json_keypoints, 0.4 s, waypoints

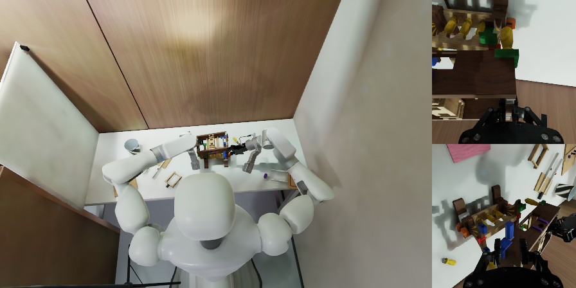R 469 -124 211, 18 67 -72, 1 73 68, 28. L 557 54 185, 49 -14 -86, 1 99 -15, 8. Camera -136 -29 1298, 52 -2 -85, -7 -100 -3
{"right": {"points": [447.3, -204.3, 297.8, 468.9, -141.6, 195.0, 469.2, -106.7, 227.3]}, "left": {"points": [497.9, 70.2, 288.4, 557.3, 67.6, 183.3, 557.2, 39.8, 187.6]}}

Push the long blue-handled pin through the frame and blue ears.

{"right": {"points": [455.2, -183.3, 267.2, 475.6, -116.2, 166.8, 476.1, -82.1, 201.6]}, "left": {"points": [499.1, 70.3, 288.3, 558.6, 64.3, 183.7, 558.6, 44.6, 186.8]}}
